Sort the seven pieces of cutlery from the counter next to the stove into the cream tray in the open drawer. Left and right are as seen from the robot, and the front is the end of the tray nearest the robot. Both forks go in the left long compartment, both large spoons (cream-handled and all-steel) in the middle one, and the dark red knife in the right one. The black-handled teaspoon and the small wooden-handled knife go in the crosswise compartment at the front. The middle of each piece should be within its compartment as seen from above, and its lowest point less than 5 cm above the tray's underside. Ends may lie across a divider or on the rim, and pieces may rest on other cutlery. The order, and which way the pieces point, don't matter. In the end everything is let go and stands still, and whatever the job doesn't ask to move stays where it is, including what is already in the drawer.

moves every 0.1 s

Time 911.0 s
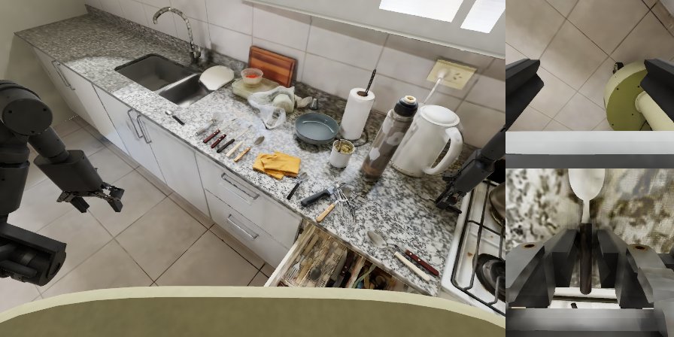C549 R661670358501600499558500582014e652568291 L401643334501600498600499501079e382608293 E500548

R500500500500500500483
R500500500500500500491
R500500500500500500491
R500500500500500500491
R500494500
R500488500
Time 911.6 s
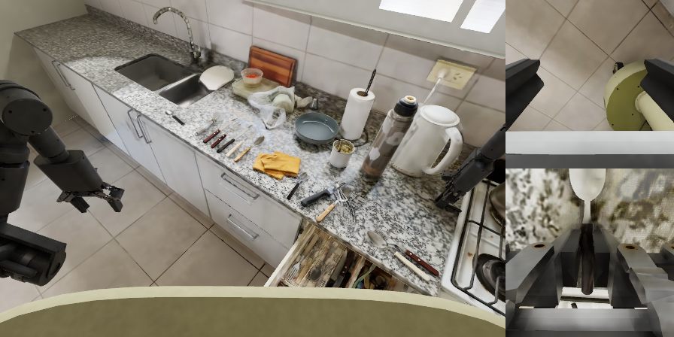C549 R660669359501600499557500582010e652567291 L401643334501600498600499501079e382608293 E500548

R500486501
R500486501
R500490500
R500490500
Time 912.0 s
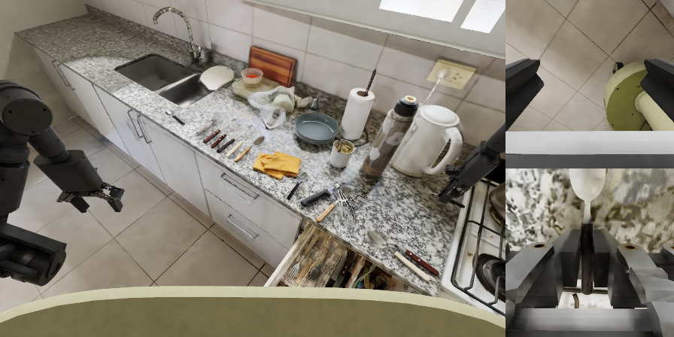C549 R660663359500600500557500582010e653565291 L401643334501600498600499501079e382608293 E500548

R500487500
R501486500
R501486500
R500489500
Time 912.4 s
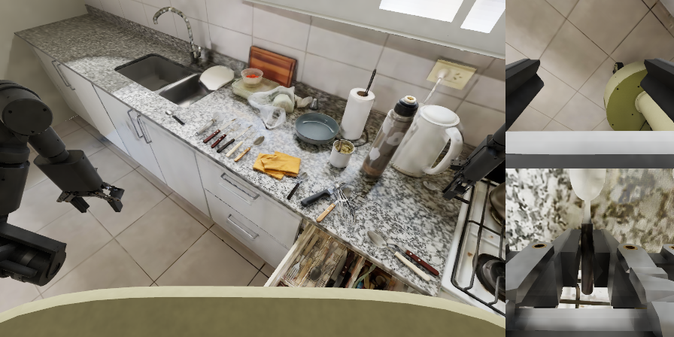C549 R660658359500600500557500582010e654562290 L401643334501600498600499501079e382608293 E500548

R500496500
hold
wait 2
R496499500e500500500
R486498501500500501491e500500500
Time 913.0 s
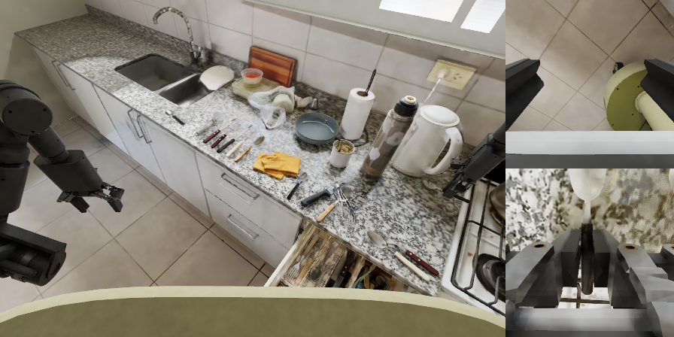C549 R659657359500600500557500582010e654562290 L401643334501600498600499501079e382608293 E500548

R473496501e499500501
R460494500500499502491e499500501
R450493497e498501502
R444492491499499502491e497501502
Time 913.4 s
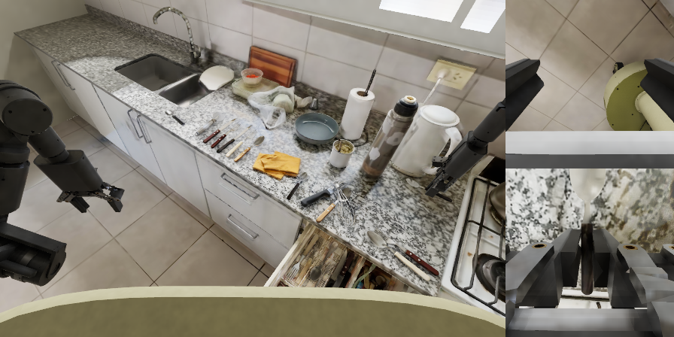C549 R641654358498600500557501582010e654562290 L401643334501600498600499501079e382608293 E500548

R440490485498499502491e497501503
R438489479498499501491e496501503
R439489472e497500502
R444489465499498500491e498500502
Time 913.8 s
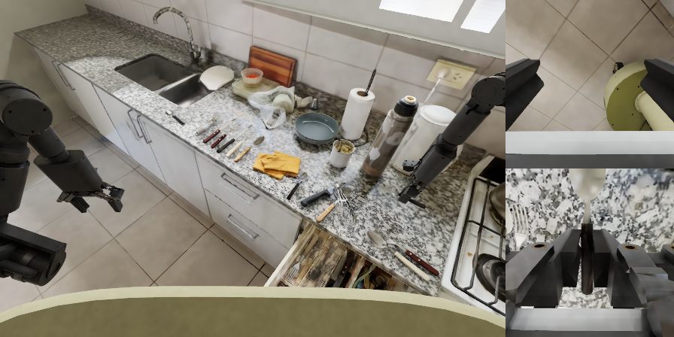C549 R614649348497600497557504582010e653562291 L401643334501600498600499501079e382608293 E500548

R450489461498497499491e497501503
R456490458498497499491e496501503
R464492458499498498491e498501502
R472493460e498501502
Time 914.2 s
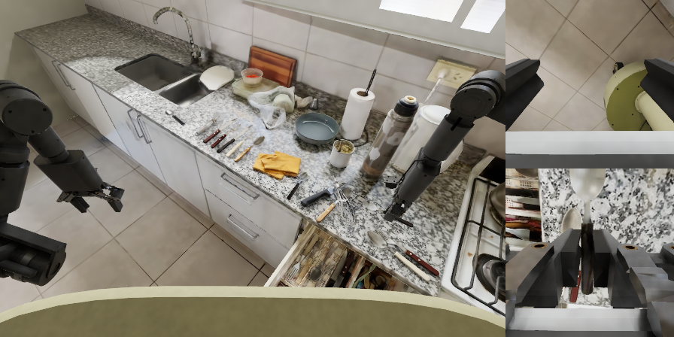C549 R596646331499600495556504583010e652562292 L401643334501600498600499501079e382608293 E500548

R479494464501499498491e499500501
R486495470e499500501
R491496479500498499491e499500501
R496498488e498500501
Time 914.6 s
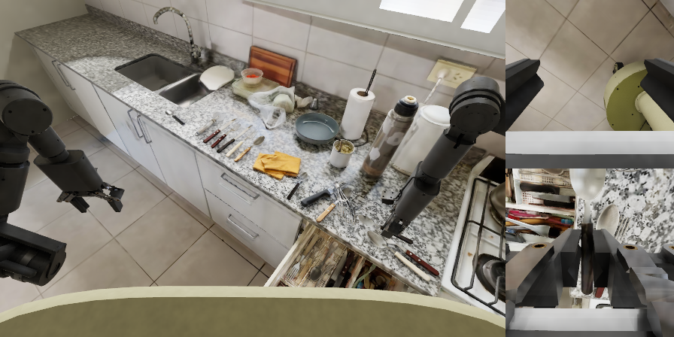C549 R590644319501600496555503584010e651562292 L401643334501600498600499501079e382608293 E500548

R499500495e499500500
R500500499
hold
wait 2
R496507499500501499491e495504504
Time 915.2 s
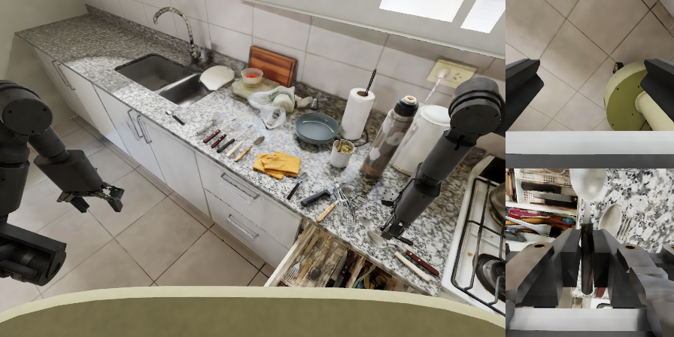C549 R590644319502600496555503584010e650564293 L401643334501600498600499501079e382608293 E500548

R485527496500502497491e483516510
R471551490500503496491e469532516
R457568480500504496491e457545516
R444576469500503497491e446555512
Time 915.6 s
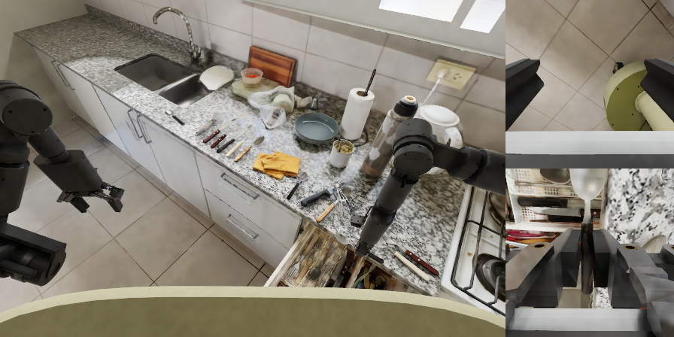C549 R578663315506600496560499580010e639575298 L401643334501600498600499501079e382608293 E500548

R433574459501502499491e440559504
R428565451502502502491e441556495
R429551449503501505491e447548488
R441534456502500506491e458536486
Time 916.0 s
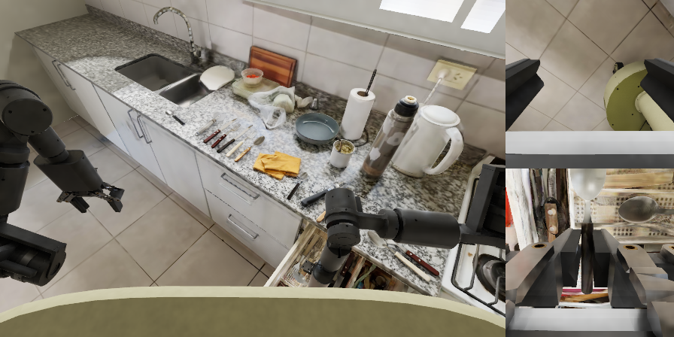C549 R545693294503600500564498577010e614599297 L401643334501600498600499501079e382608293 E500548

R463517471501500504491e475521490
R486506489e490507496
R497501498
hold
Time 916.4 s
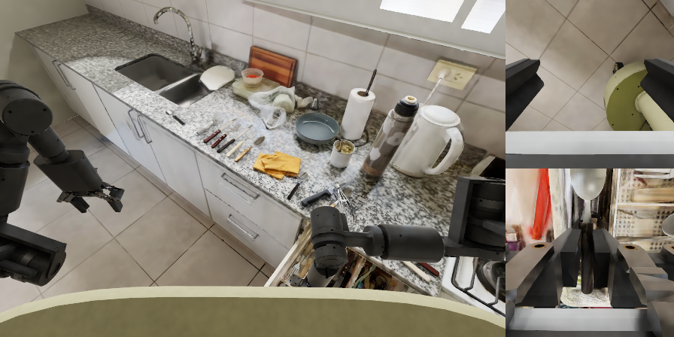C549 R539695289500600500564500577010e608604295 L401643334501600498600499501079e382608293 E500548

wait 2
R501505501
R501509501
R501510500
R500510500
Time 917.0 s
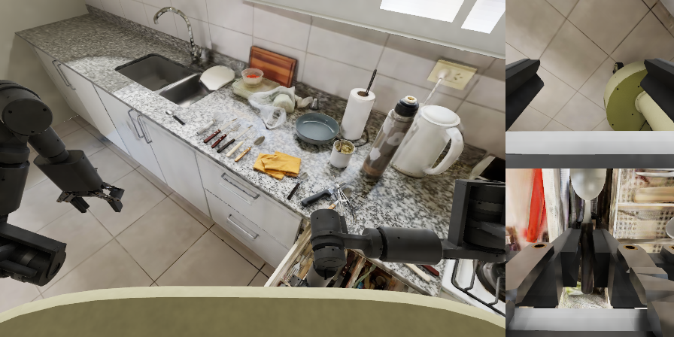C549 R539699290500600501564499577010e608605294 L401643334501600498600499501079e382608293 E500548

R500508500
R500506500
R500503500500499500514
R500500500500499500511
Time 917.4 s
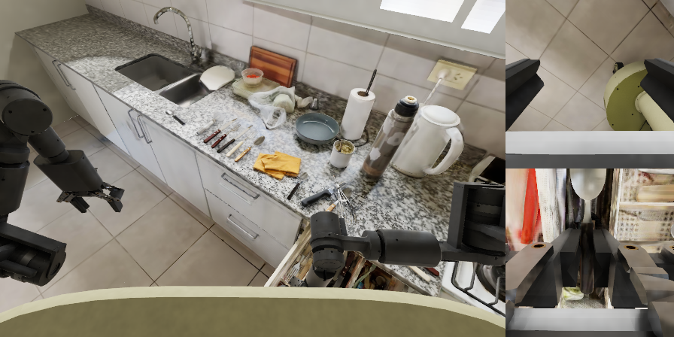C549 R539701290501600501564499577014e608606293 L401643334501600498600499501079e382608293 E500548

R500500500500500500510
hold
hold
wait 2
R500494500
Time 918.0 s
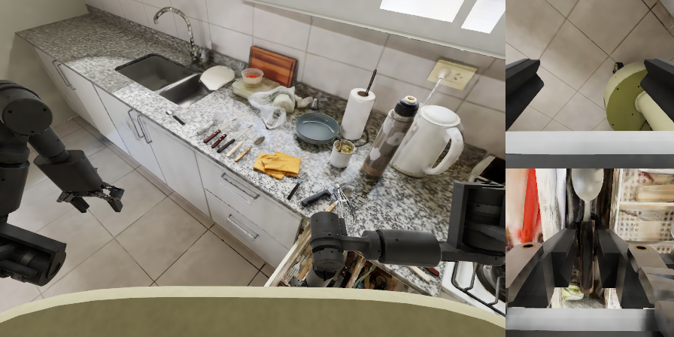C549 R539701290501600501563499577019e608605294 L401643334501600498600499501079e382608293 E500548

R500488500
R500486500
R500486500500500500508
R500487501500500500508
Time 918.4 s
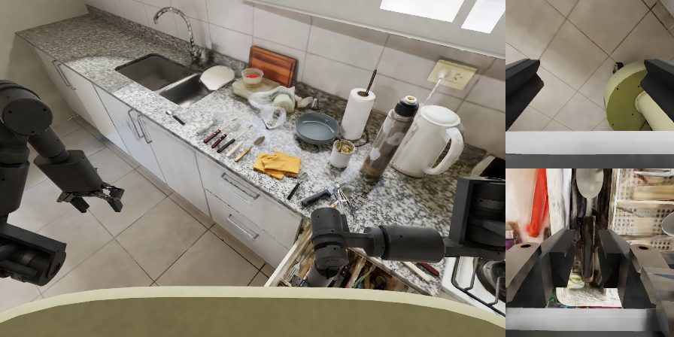C549 R540695289501600501563499578022e608603295 L401643334501600498600499501079e382608293 E500548

R500487501500500500506
R500487500
R500493500
R500498500
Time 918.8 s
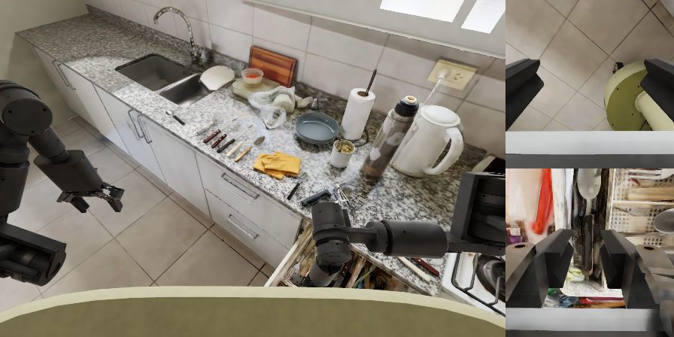C549 R539691289501600501563499578025e609601296 L401643334501600498600499501079e382608293 E500548

hold
hold
R507497504e507497501
R526490515499502499500e524488504
R548480527499503498500e543476506
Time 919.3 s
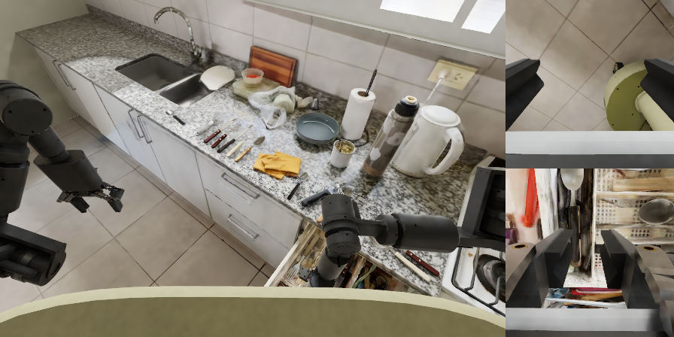C549 R547688293502600499564499577025e616597297 L401643334501600498600499501079e382608293 E500548

R562469534500504498500e557466504
R567460534500505499500e563459498
R566454530500505500500e564456490
R557455522501504501500e556459484
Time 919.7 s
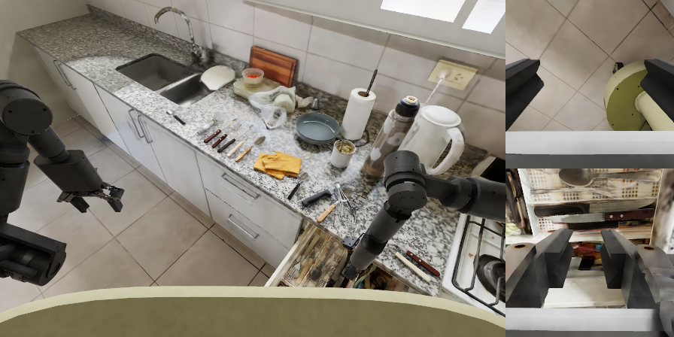C549 R575671306502600499568499573025e640582295 L401643334501600498600499501079e382608293 E500548

R543462515502503502500e543467482
R525476508e526480487
R510491503e509493495
R502499500
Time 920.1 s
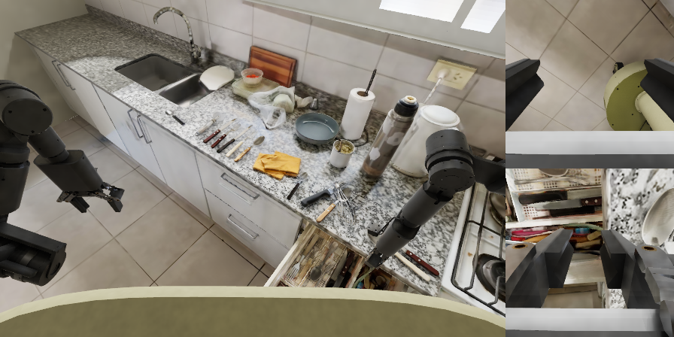C549 R584662309501600500570499571025e651573290 L401643334501600498600499501079e382608293 E500548

hold
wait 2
R513499505500501500500e509496493
R542497514500504500500e528487478
R563494518500507500500e540481465
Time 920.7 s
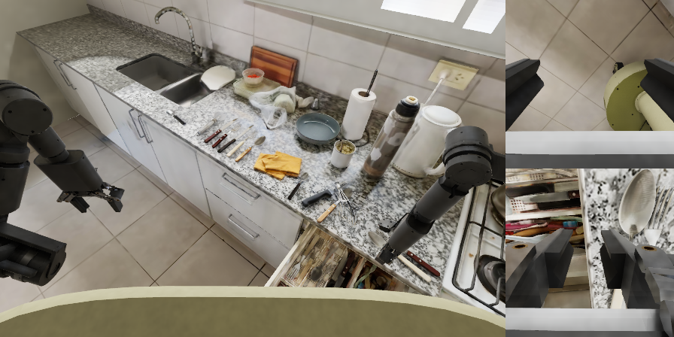C549 R596661312501600500572499570025e657571285 L401643334501600498600499501079e382608293 E500548

R553494513500507500500e530484470
R523497505500504500500e512493487
R504500501
hold
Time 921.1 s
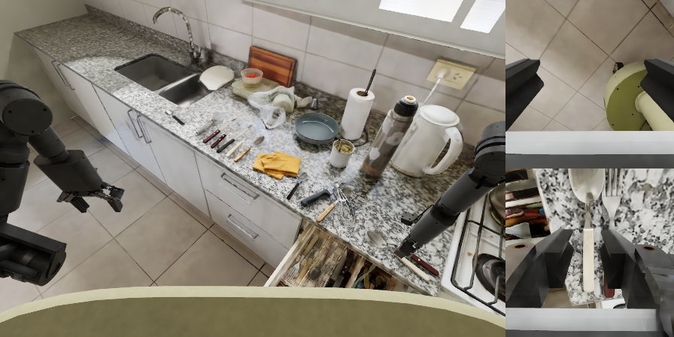C549 R606660314501600500575499566025e664567278 L401643334501600498600499501079e382608293 E500548

hold
hold
R500502500
R500505500
R500506500
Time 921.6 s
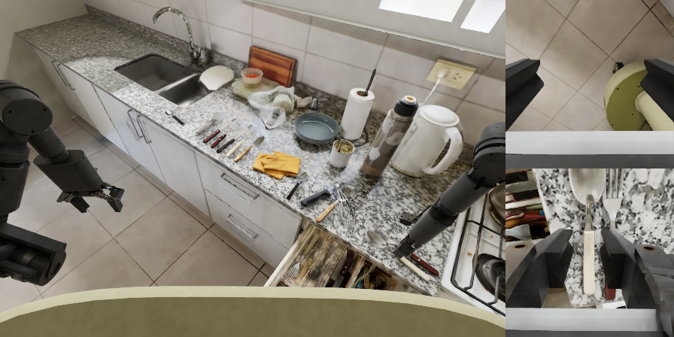C549 R605661314500600500575499566025e664567278 L401643334501600498600499501079e382608293 E500548

R499505500500499500500
R499504500
R500504500
R500504500
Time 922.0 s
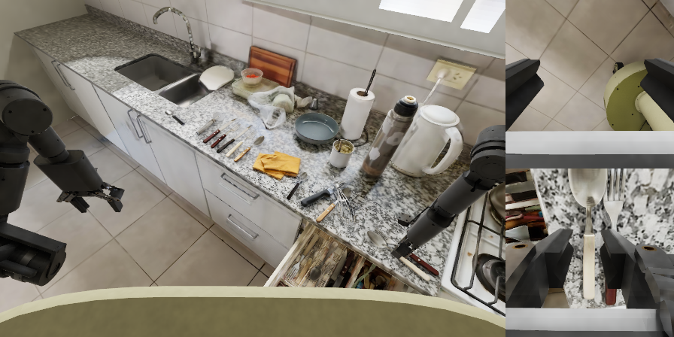C549 R605663315500600501575499566025e664568278 L401643334501600498600499501079e382608293 E500548

R500504500
R500503500e499495502
R500503500e499494502
R500502500
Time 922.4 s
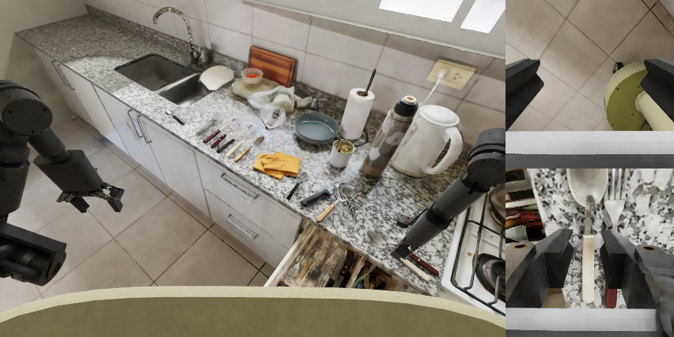C549 R605664315501600501575499567025e664567278 L401643334501600498600499501079e382608293 E500548

R500502500
R500502500500499500500
R500502500
R500503500
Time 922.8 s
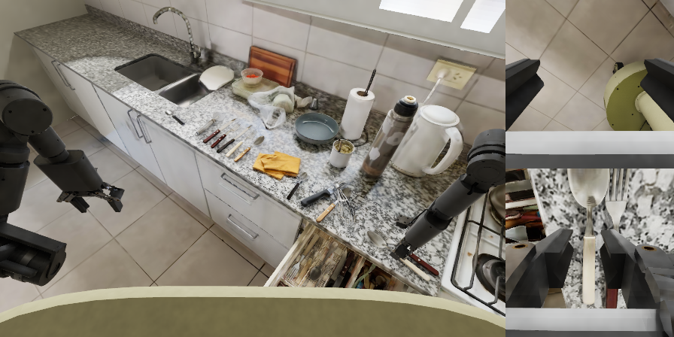C549 R605665315500600501574499567025e664567278 L401643334501600498600499501079e382608293 E500548

R500503500
R500502500
R500502500
R500503499e499495503
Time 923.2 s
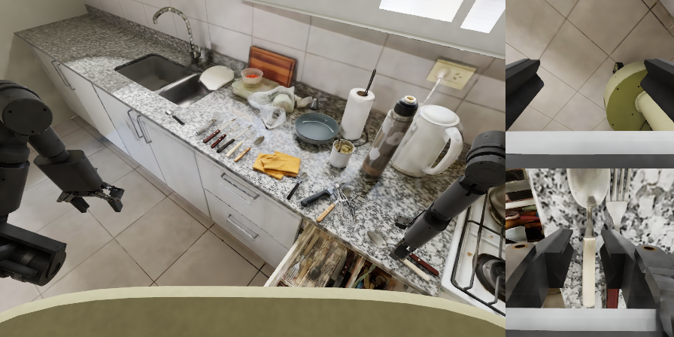C549 R605666314500600501574499567025e663568279 L401643334501600498600499501079e382608293 E500548

R500503500e499495503
R499500501
hold
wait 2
R502502498
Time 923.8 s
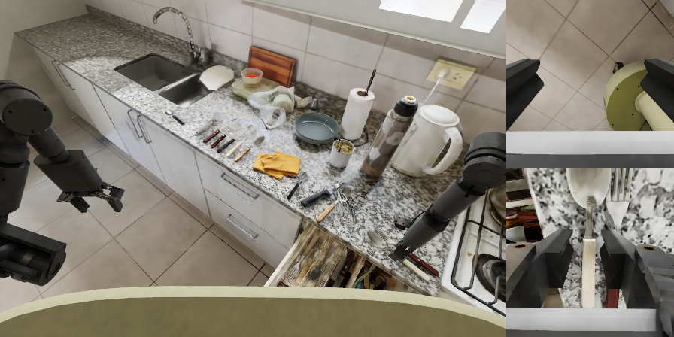C549 R605667315500600501574499567025e663567279 L401643334501600498600499501079e382608293 E500548

R503503496
R501504497
R501506499
R500506500
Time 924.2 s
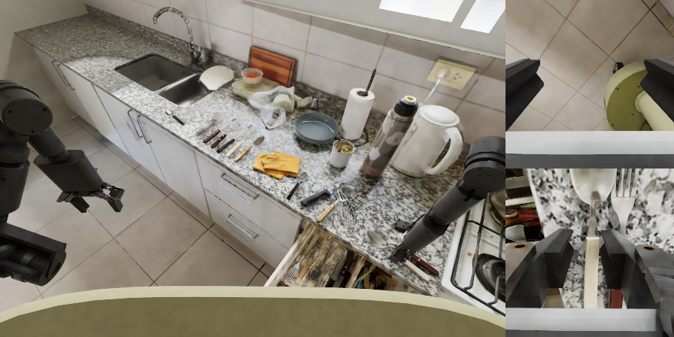C549 R605668314500600501574499567025e664567278 L401643334501600498600499501079e382608293 E500548

R500506500
R500504500500499500475
R500501500500499500475
R500500499500500500485
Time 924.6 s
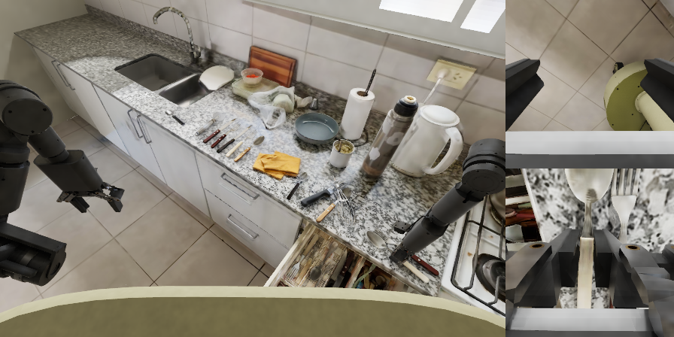C549 R605670314500600501574499568012e664568278 L401643334501600498600499501079e382608293 E500548

R500500499500500500489
R500500500500500500489
R500500501500500500489
R500494500
R500488500
R500486500
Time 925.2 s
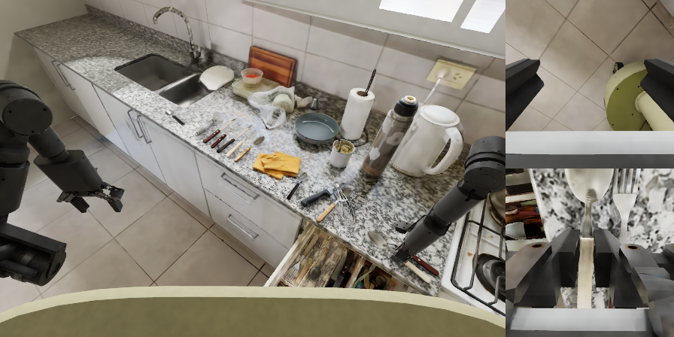C549 R605667313501600500573499568012e664566278 L401643334501600498600499501079e382608293 E500548

R500486500e501488502
R500486501e500487502
R501486501
R501487500
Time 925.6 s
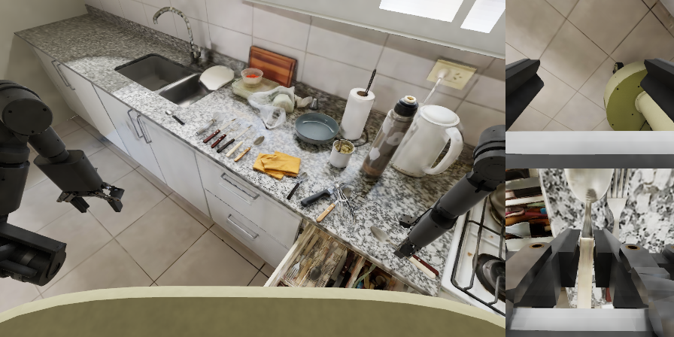C549 R605661313500600500573499568012e664562279 L401643334501600498600499501079e382608293 E500548

R500487500
R500487500
R500486500
R500486501
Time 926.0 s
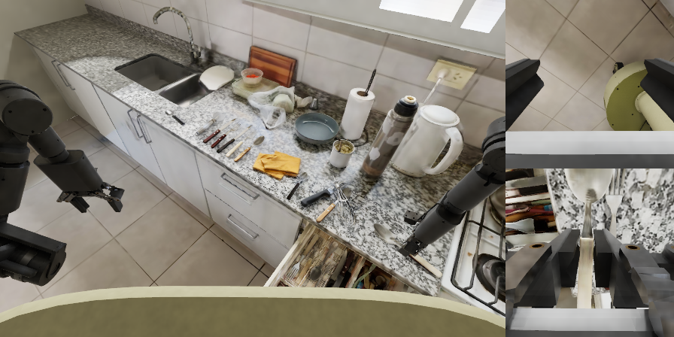C549 R605655313501600500573499568012e665559278 L401643334501600498600499501079e382608293 E500548

R500486501
R500486500
R500487500e500488501
R500493500e499490501
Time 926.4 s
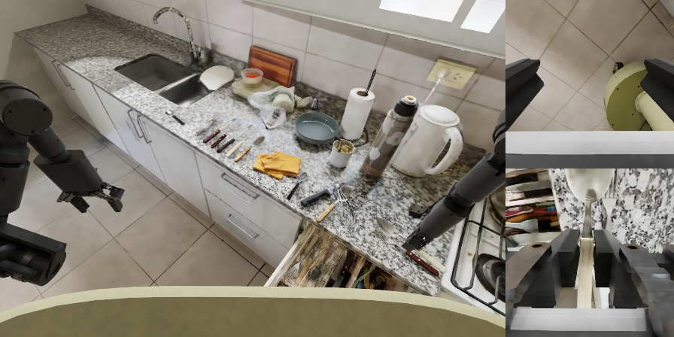C549 R605649313500600501573499568012e665556278 L401643334501600498600499501079e382608293 E500548

hold
hold
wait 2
R486507493499491501490e493508508
R454520475497471503490e479527523
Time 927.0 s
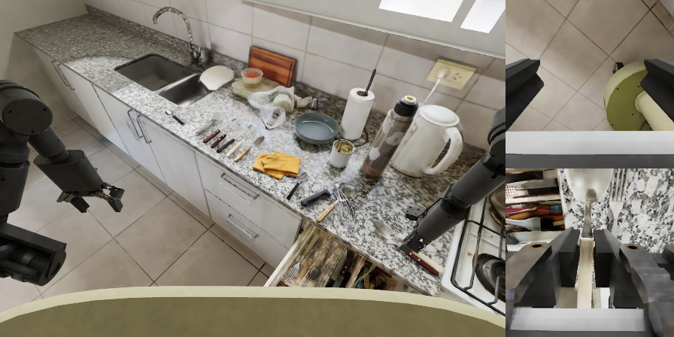C549 R600652310500600499564501577012e663558280 L401643334501600498600499501079e382608293 E500548

R431527459496459506490e468542530
R442520464496467507490e473536522
R475509483498487503490e488517508
R495502497
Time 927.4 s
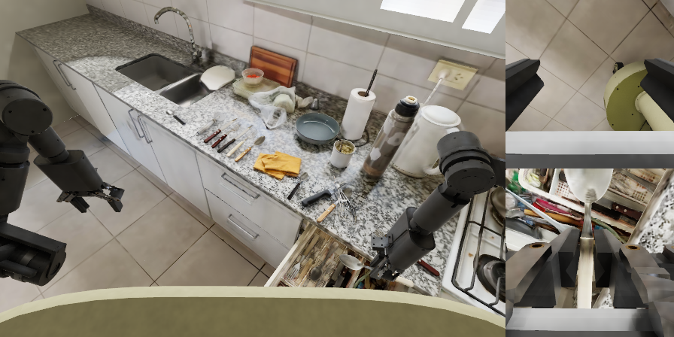C549 R581659300494600494532508594012e654569288 L401643334501600498600499501079e382608293 E500548

hold
hold
hold
R499502500500499501490e500500500
R495505500499495501490e497501503
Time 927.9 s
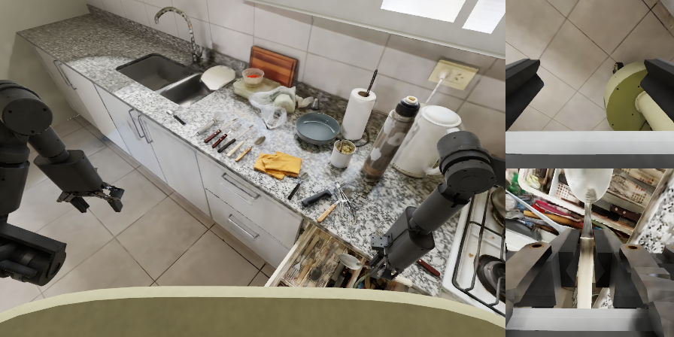C549 R581659300494600494530508595012e654570289 L401643334501600498600499501079e382608293 E500548

R489510500499491501490e491502508
R484515499499487502490e487502511
R482519500499483502490e484502513
R481522502499481502490e480502515
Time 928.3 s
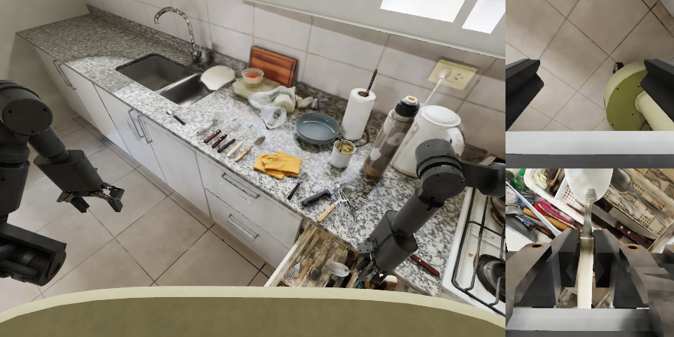C549 R574666300493599490508510599012e648571293 L401643334501600498600499501079e382608293 E500548

R480526503500479502490e477502516
R481528504501477502490e474502516
R482529506501476501490e472501516
R485530509502475500490e470500516
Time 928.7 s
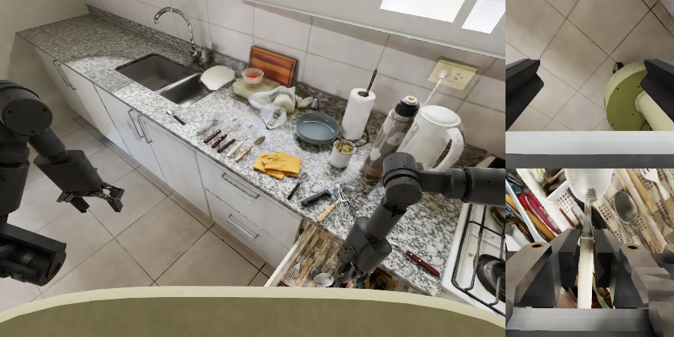C549 R566679303494599489471509595012e637571300 L401643334501600498600499501079e382608293 E500548

R487530512504475500490e471499514
R489528515505476500490e472498512
R491526516505477500490e473498511
R493522518505479499490e475498509
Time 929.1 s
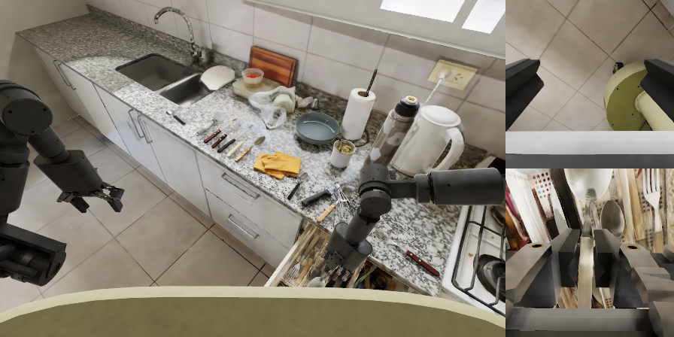C549 R562691310498600495439503579012e625570306 L401643334501600498600499501079e382608293 E500548

R495518518505481498490e477498507
R495514516504484499490e481498506
R497510513503489499490e487498504
R498505508502494499490e492499502
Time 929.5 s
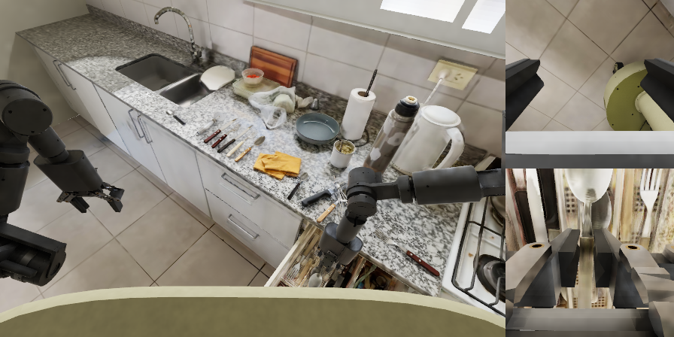C549 R561696316501600500424500564012e618570308 L401643334501600498600499501079e382608293 E500548

R499501502e498499501
hold
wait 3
R500506501
R501512502
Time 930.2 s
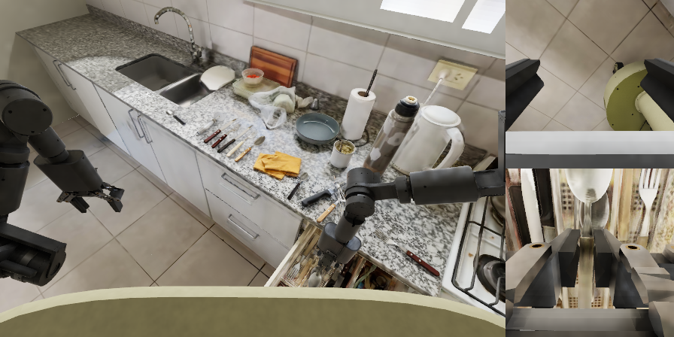C549 R561697317501600501423500563012e617571308 L401643334501600498600499501079e382608293 E500548

R501510501
R500509500
R500510500
R500508500
